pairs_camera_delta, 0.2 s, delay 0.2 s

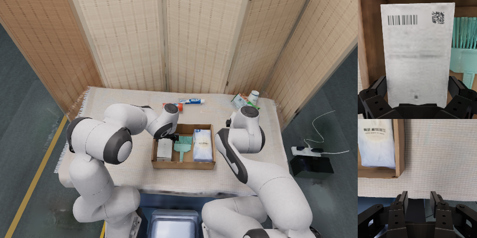R 262 157 1098, -2 57 82, 100 3 0, 33. L -79 135 1302, -13 57 81, 99 10 9, 85. Camera 1255, 1 -57 -82

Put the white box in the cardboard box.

R: position x=+0 y=+0 z=+0 grip=-1 | L: position x=+5 y=-21 z=-39 rotation rx=+0.2 ry=+1.2 rz=-0.9 grip=+1
